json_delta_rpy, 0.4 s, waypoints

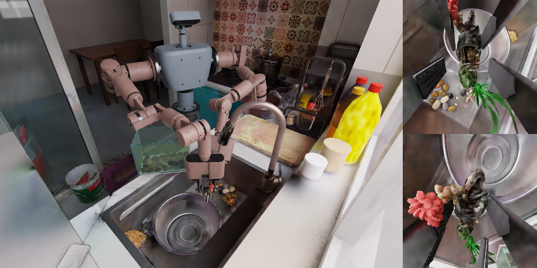R 576 -166 10, -4 6 -100, -48 -87 -4, 53. L 536 -127 29, 36 -44 -82, -61 -78 14, 67. Camera 1101 -463 706, -73 38 -56, 46 89 0

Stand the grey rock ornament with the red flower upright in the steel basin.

{"right": {"grip": 0.15}, "left": {"position": {"x": -5.4, "y": 9.0, "z": 22.9}, "rotation": {"roll": -0.5, "pitch": 0.0, "yaw": 0.4}, "grip": 0.80}}
